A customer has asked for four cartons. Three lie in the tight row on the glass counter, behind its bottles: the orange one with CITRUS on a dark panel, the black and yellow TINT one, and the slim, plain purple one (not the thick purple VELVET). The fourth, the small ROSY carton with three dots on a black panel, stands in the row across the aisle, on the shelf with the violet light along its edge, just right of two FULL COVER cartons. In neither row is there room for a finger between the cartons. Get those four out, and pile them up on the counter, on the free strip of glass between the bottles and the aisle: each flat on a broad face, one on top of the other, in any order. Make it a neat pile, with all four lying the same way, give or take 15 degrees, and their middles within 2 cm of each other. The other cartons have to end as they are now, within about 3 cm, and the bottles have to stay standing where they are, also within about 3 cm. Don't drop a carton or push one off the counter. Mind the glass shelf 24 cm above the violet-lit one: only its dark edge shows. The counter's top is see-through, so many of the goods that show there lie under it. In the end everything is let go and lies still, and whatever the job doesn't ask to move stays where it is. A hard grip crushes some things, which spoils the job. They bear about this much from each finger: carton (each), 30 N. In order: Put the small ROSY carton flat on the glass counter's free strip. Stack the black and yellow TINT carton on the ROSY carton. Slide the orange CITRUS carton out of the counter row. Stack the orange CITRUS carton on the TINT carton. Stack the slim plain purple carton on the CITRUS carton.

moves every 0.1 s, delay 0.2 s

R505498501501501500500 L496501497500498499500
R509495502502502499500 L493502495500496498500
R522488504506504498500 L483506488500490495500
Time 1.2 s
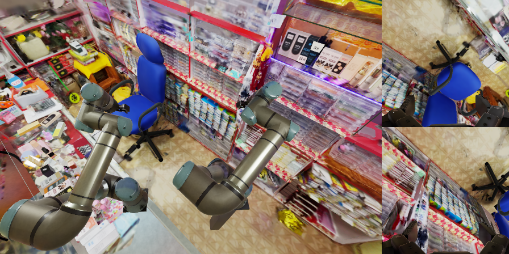C552 R586697438497587549400499496087 L406700428499589546400500497087

R530483505509506496500 L477508483500486494500
R546475508513508495500 L464512473500479490500
R553472509514510494500 L458514468500476488500
R561468510516511494500 L450518460500471486500
R561467510517512494500 L449520456500469485500
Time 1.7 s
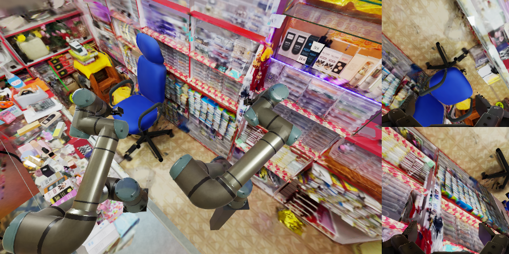C552 R599690440505580560400503505087 L396703420498589545403510477087

R563466511517512494500 L449521451499467485500
R563467511517512494500 L450521450499467484500
R564468511516512494500 L453522448500468485500
R564468510517512494500 L454524445500468485500
R564467510517512494500 L457524443500469486500
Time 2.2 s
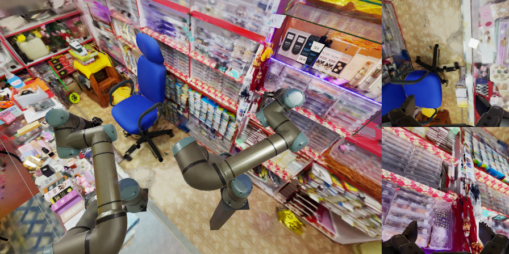C552 R627675445525561575403509525087 L373712399498590543430529434087

R563467510517512494500 L458524442499469485500
R563467510517512494500 L461525439499469485500
R563467510517512494500 L463526438499469485500
R564466509517512494500 L466526435499470485500
R564466510516512494500 L468527435499470485500
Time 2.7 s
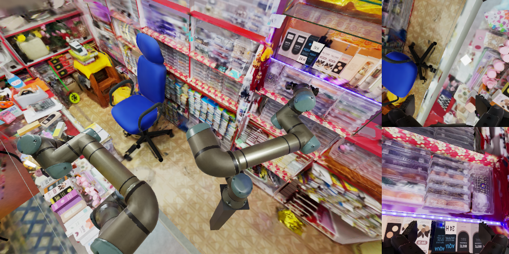C552 R656660450545536582411509545087 L354723373498591541478540411087

R562467510516512494500 L470526433500471486500
R560468510516511494500 L472526432500471487500
R551473508514509495500 L475526429500472487500
R544477507512508496500 L477526429499472486500
R528485505507506497500 L479524433499474487500
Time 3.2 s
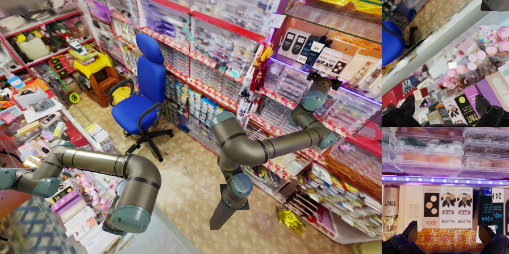C552 R684645454562510578421503562087 L340736343499592540528538412087

R519490503505504498500 L481523437499476488500
R508495501 L485519448500480491500
R504497501 L488516456500484492500
L492510472500489495500
L494506480499493497500
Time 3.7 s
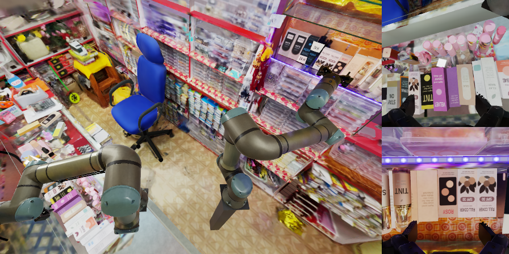C552 R694640456567500574426500567087 L332746315502592539565529429087

L498503492500497499500
L497500495
L498499499
L498499499
hold
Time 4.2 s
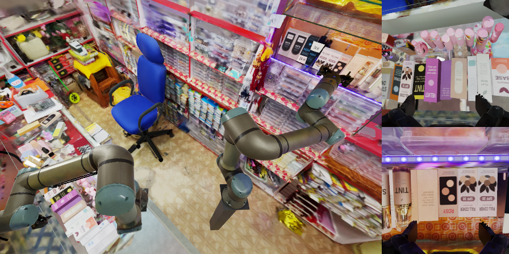C552 R694639456567500574426500567087 L331748308502592539571526435087

hold
R503501503500500500476
R505502507500500500476
R513503518500500500477
R519503525500500500493
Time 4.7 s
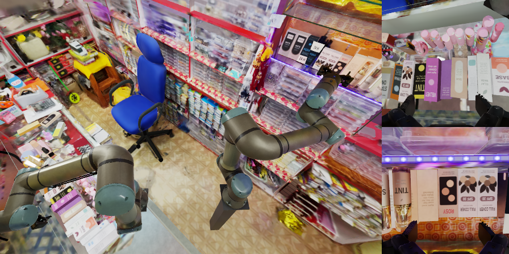C552 R695640456567500574426500567079 L330748308502592539571526435087

R527504534
R530504537
R527503534
R523502527
R516501517
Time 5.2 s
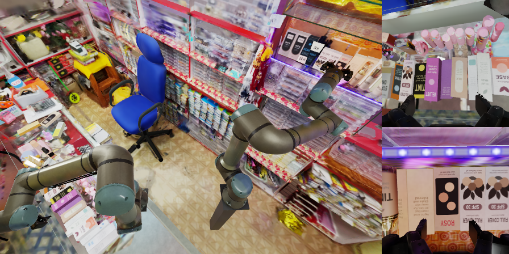C552 R705641469567500574426500567064 L330748308502592539571526435087

R512501513
R508500508
R506500507
R504500504500500500483
R502501502500500500483
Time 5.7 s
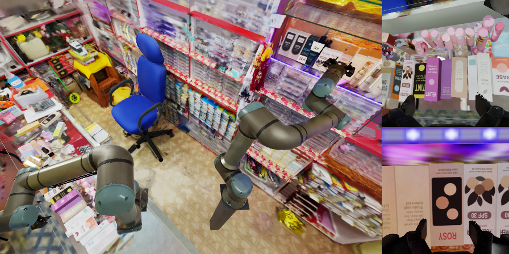C552 R711641476567500574426500567064 L330748308502592539571527435087

R501500500500500500483
R500500500
hold
hold
R497499497
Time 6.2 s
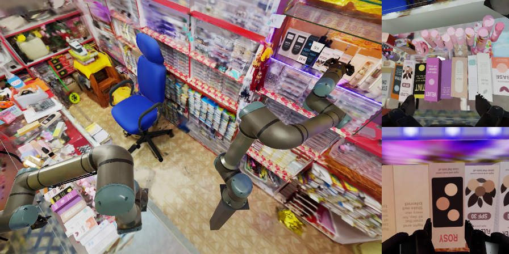C552 R712641477567500574426500567047 L330748308502592539571527435087

R494499494
R489497488
R486495484
R481493479
R477494476
R480495479
R486497484
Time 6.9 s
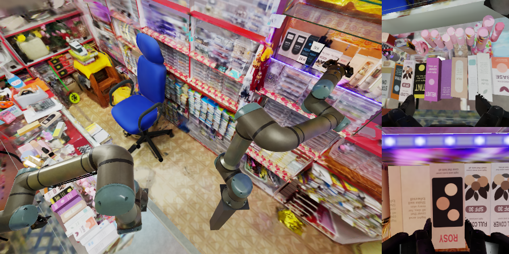C552 R706640471567501574426500567047 L330748308502592539571527435087

R494498493
R497499496
hold
hold
hold
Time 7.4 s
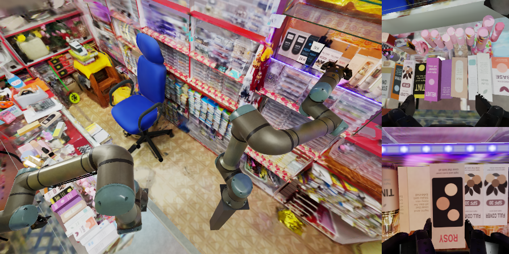C552 R702639466567501574426500567047 L330748308502592539571527435087

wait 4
R496500496
R493500493
R483499482
R475499475
R458502468498499501500
R448505469497497501500
R435512480493494503500
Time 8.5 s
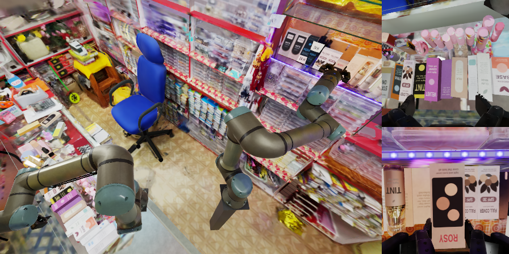C552 R695639459567501574426500567047 L330748308502592539571527435087

R431517493491493504500
R427524511487490506500
R427527520487489507500
R428529527486488507500
R428529527486489507500
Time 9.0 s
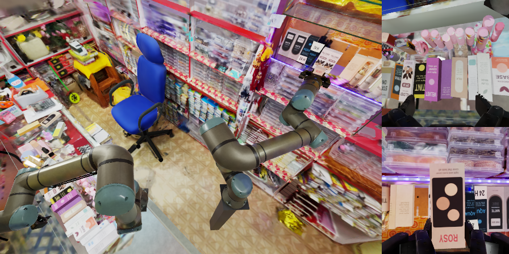C552 R666646455559515580419503559047 L330748308502592539571527435087

R428529527485489507500
R427529526485489508500
R427528524486488507500
R427529523486488506500
R426530520486488505500
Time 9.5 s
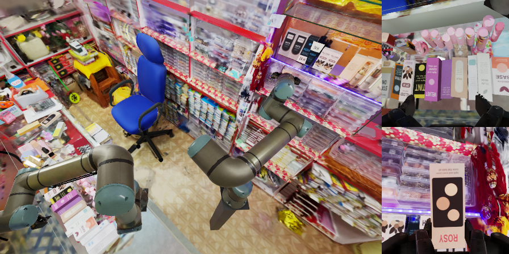C552 R633660467541540582410504543047 L330748308502592539571527435087

R425530518485489505500
R425532514485489505500
R425532512486489504500
R425533509486488503500
R425532506486489502500
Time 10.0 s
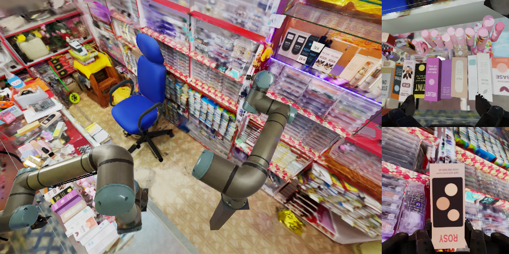C552 R599674474522561576403504525047 L330748308502592539571527435087

R425532503486489502500
R424533500487489501500
R424534497487489500500
R424534495487489499500
R424534493487489499500
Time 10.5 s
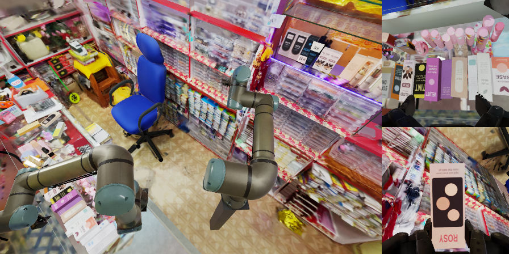C552 R565689476507576564400504506047 L330748308502592539571527435087

R425534492487489499500
R424534491487489499500
R425534491487489499500
R424534489487489499500
R425534487488490499500
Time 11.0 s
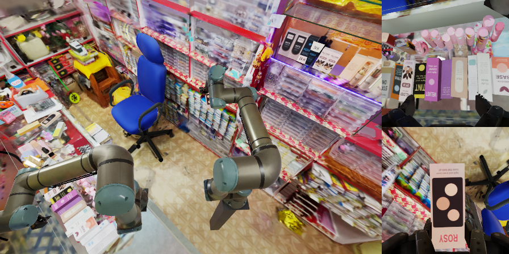C552 R531704472499588548401505488047 L330748308502592539571527435087

R424533484489490499500
R425533481489490499500
R425532477490490498500
R426532475490490498500
R426532471492491498500
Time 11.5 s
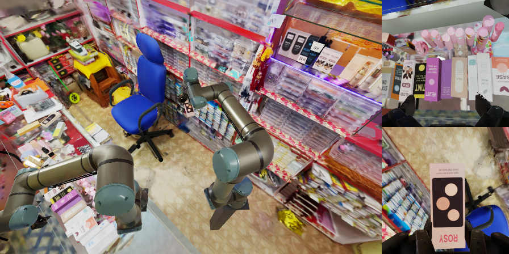C552 R498719465494595530404503472047 L330748308502592539571527435087

R427531469492491498500
R428531464494491498500
R429530462494491498500
R430529458495492498500
R431528456495493498500
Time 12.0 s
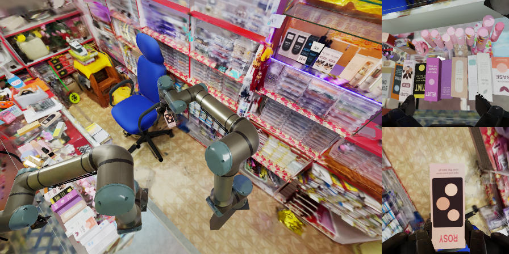C552 R465733451494598518409502458047 L330748308502592539571527435087

R432527453496493498500
R433527452497493498500
R433527452497493498500
R434527452497493498500
R434527452497493498500
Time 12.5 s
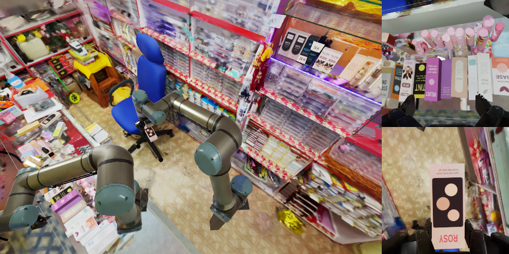C552 R435745430495599511415501448047 L330748308502592539571527435087

R433527451497493498500
R433528451497493498500
R433528451497493498500
R434528451497493498500
R434527451497493498500
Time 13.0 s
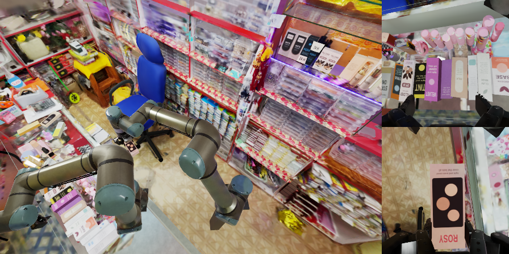C552 R405756408497600506421501439047 L330748308502592539571527435087

R434529451497493498500
R435531451497493498500
R445539458498494498500
R454546465498495498500
R471549477499497499500
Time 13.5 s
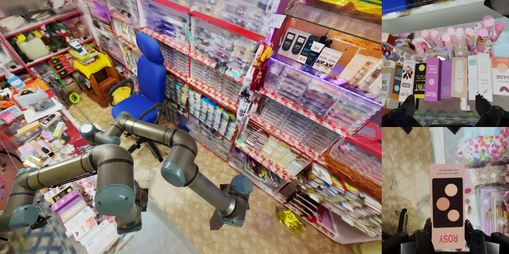C552 R376768387499600501428500431047 L330748308502592539571527435087

R481546485
R493534493
R497525496
R499513498
R500508498
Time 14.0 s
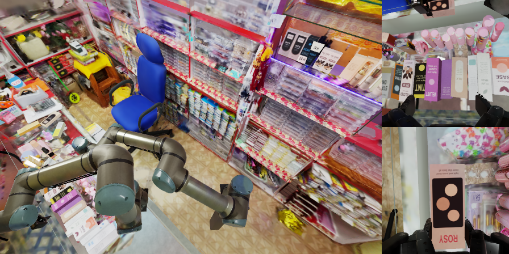C552 R365786379500600500430500428047 L330748308502592539571527435087

R500504498
R500502498
hold
hold
hold
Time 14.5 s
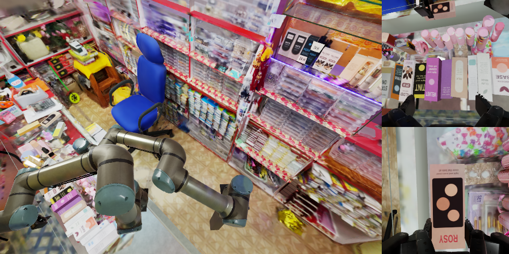C552 R365788379500600500431500428047 L330748308502592539571527435087

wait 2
R500505500499500499500
R500509500498499498500
R500516499498499497500
R501520500498499497500
R501518500
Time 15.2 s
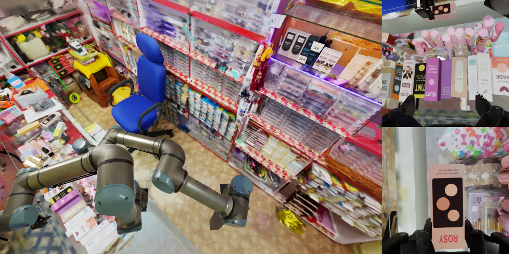C552 R365790378502600499431500428047 L330748308502592539571527435087

R500514500
R500507501
R501505501
R501502501
hold
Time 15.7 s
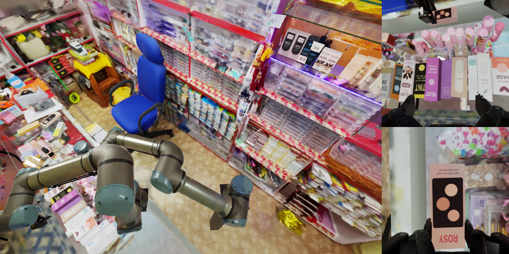C552 R365796378503600497431501427047 L330748308502592539571527435087

hold
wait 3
R501500500499500500519
R501500500499500500519
R501495500500500500518
R499488500501500500506
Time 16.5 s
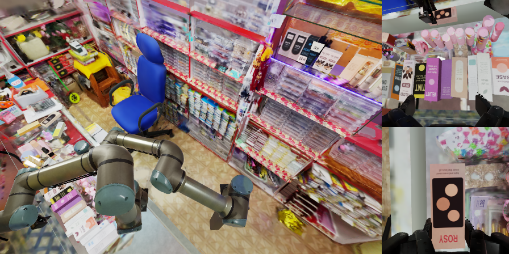C552 R365796378504600497431500427053 L330748308502592539571527435087

R500474501
R499461500
R509453506
R518450511
R536457521500500501522
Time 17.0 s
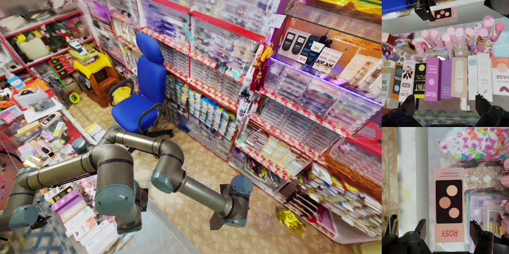C552 R366789378505600497431501427065 L330748308502592539571527435087

R546465527500500501522
R556473534500500501521 L499503504498500500460
R558474535500500501508 L497506507497500500460
R560476535 L491513518493500501460
R560475535 L487518524491500501460
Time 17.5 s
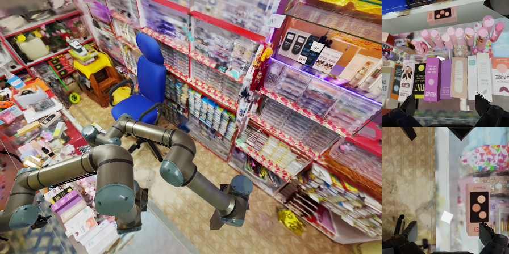C552 R384774389504600497431501427087 L330749309502592538571526435079

R560476535 L482528537487501501460
R561476536 L479533543485501501460
R560476535 L477538549483501501467
R560476535 L477538549482500501483
R558477534 L480533542485500501493
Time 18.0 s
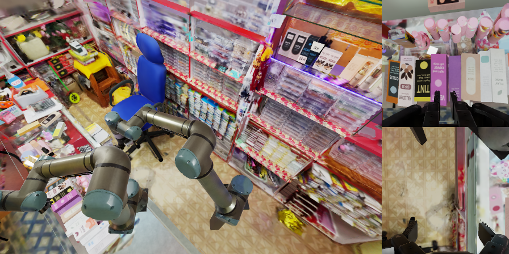C552 R411764405504600496431500427087 L323760323502598521571514431012

R557478533 L483527535487500501500
R547481528 L488517523492501501500
R539484523 L492512516494501501500
R525489515 L496505507
R518492510 L498502504
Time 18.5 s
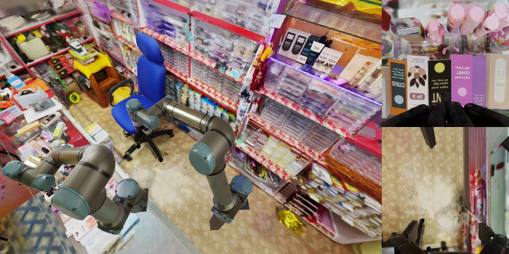C552 R436756419504600497431500427087 L316772338501600501570500429000

R508495504
R504497502
R500498500
R500498500
R500498500
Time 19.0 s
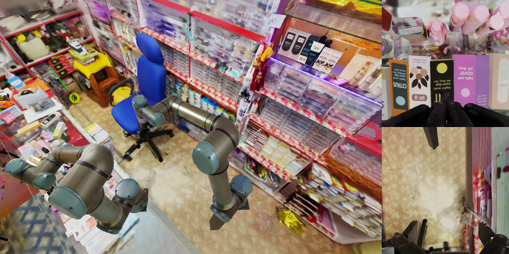C552 R442754422504600497431500427087 L315773339500600499570499429000

R500498500
R500498500
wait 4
L503504503502499499500
L506507506503499497500
L514517514506498494500
L520523519508498491500
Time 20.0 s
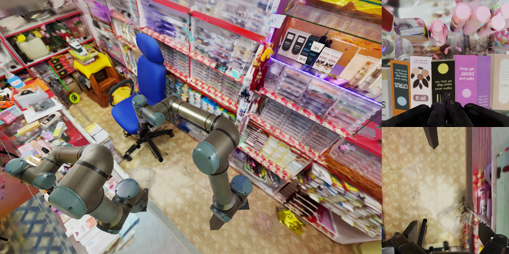C552 R442753422503600497431500427087 L316773340501600501570500429000

L526531525511497489500
L527532527512497488500
L521534520510498491500
L514534513506499494500
L506528504502499498500
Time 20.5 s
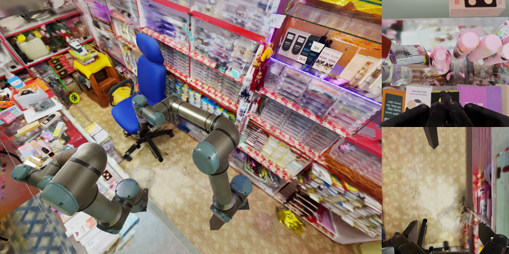C552 R442753422503600497431500427087 L325785350514598515573500432000

L503521501
L497510496
L493505492
L484500484
L480500478
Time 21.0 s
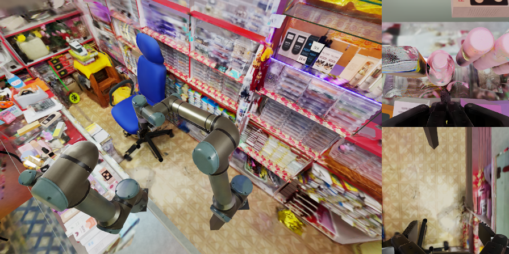C552 R442753422503600497431500427087 L326794352517597519574500432000

L476500474
L477501474
L482501479
L487501485
L495495493
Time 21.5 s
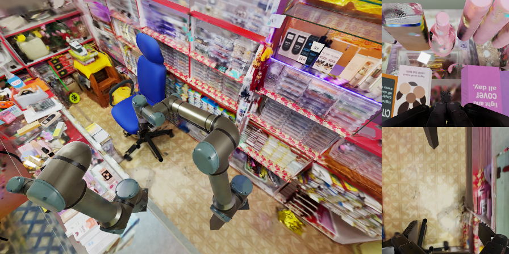C552 R442753422503600497431500427087 L317794343517597519574500432000

L498490496
L501476498
L500467498
L492466491497501503540
L485473483495502505540
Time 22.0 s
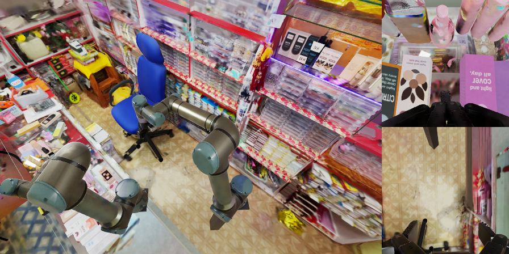C552 R442753422503600497431500427087 L315790340517597519574500432000

L473485470491502508540
L466492463490502509540
L465499463489502510540
L468499468491502509536
L478500478494501506522
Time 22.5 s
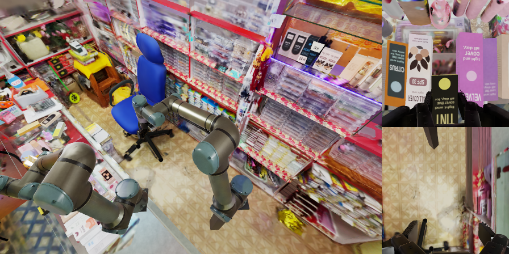C552 R442753422503600497431500427087 L305781330508599508572500430047

L484499484496501504509
L494500492
L497500496
hold
hold
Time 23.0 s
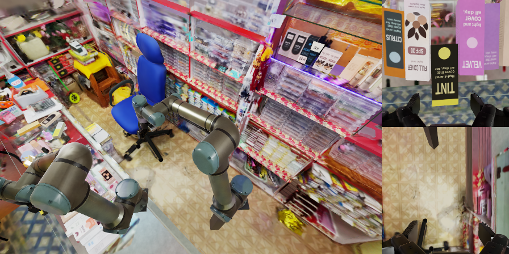C552 R442753422503600497431500427087 L297780322500600500570500429076

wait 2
L501505499
L501509499
L501522499
L501532498500499499500
L502539499
L501538499
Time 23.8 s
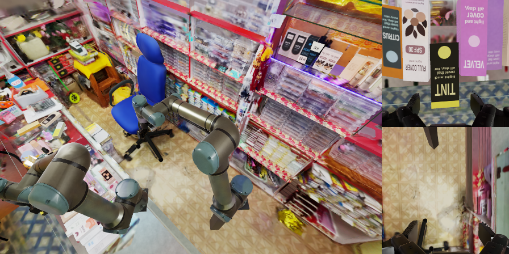C552 R442753422503600497431500427087 L297785322500600500570500429076

L501529500
L501520500
L501509500
L501504500
L501501500500500500477
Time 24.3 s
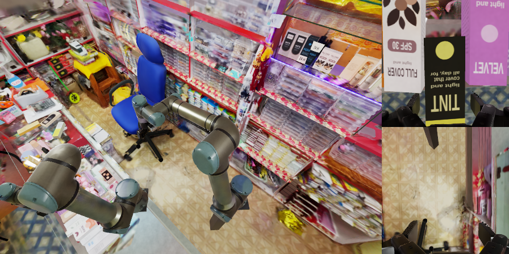C552 R442753422503600497431500427087 L297798321500600500571500430076

L501501500500500500477
L500501501500500500478
L500500501500500500494
hold
hold
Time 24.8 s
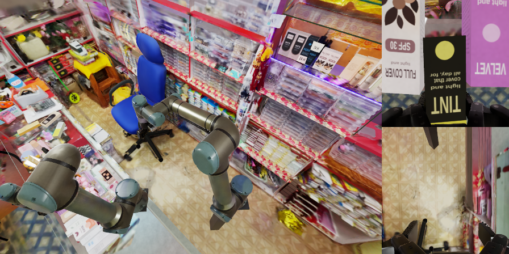C552 R442753422503600497431500427087 L297799321500600500571500430053

L500495500
L500489500
L500473500
L500461500
L501443501
L502434502
L510433508500505500500
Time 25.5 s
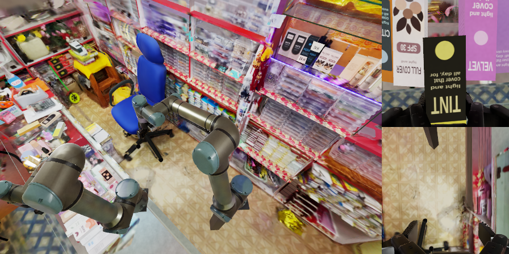C552 R442753422503600497431500427087 L297789321501600500571499430053

L517440512500509500500
L532459522500516500500
L539472528500519501500
L550490536500529500500
L552495538500536500500
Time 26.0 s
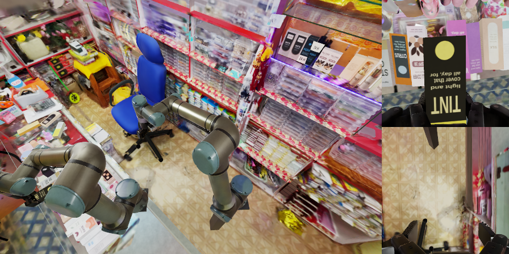C552 R442753422503600497431500427087 L304764327500600500562500421053

L554500539500544499500
L553499538500546500500
L552500537500548500500
L552500537500548500500
L548500534500545499500
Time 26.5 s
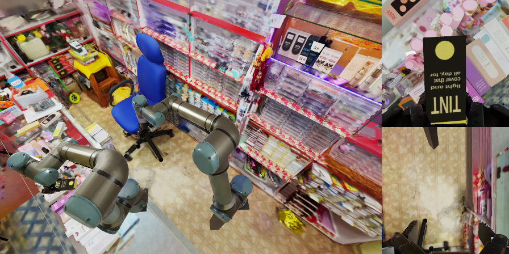C552 R442753422503600497431500427087 L327762344500600500505500400053

L545500531500542499500
L537500525500533500500
L531500521500528500500
L520500513499518500500
L513501508499513500500
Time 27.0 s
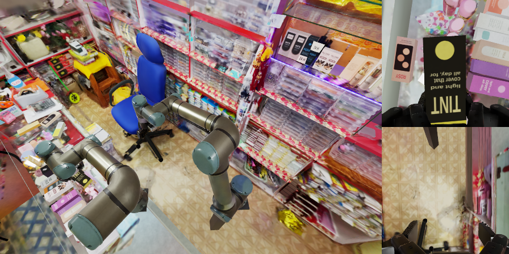C552 R442753422503600497431500427087 L346762359500600500444500417053

L506501503499505500500
L503501501
L501500499
hold
hold
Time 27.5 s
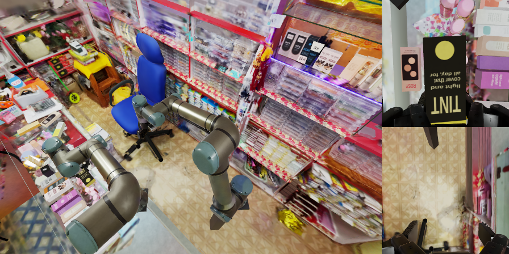C552 R442753422503600497431500427087 L351762362500600500433500426053

L504502503
L507504506
L515512515
L520517522
L528528531
L532534534501501500500
L527545528
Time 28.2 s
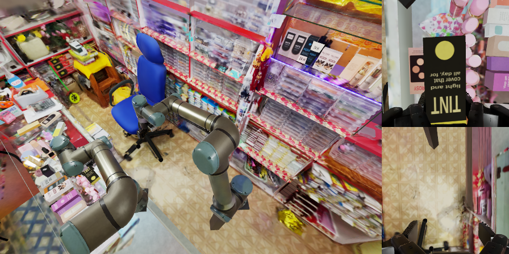C552 R442753422503600497431500427087 L356767368500600499433499426053

L519550520
L508546509
L504537504
L500524500
L501517500
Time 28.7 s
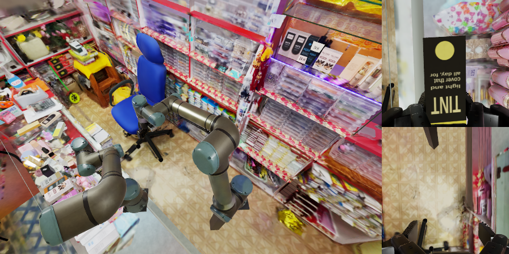C552 R442753422503600497431500427087 L365786377500600500432500427053

L500508500
L501504500
hold
hold
hold
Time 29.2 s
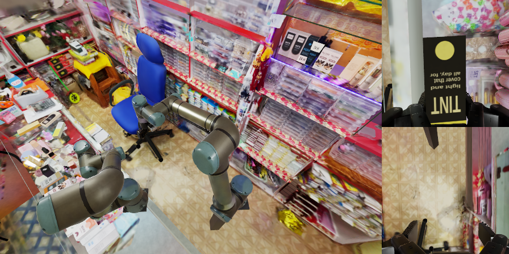C552 R442753422503600497431500427087 L365792377500600500432500427053

hold
L500500500500500500519
L500499500500500500519
L500494500500500500518
L500490500500500500505
L500477500
L500467500
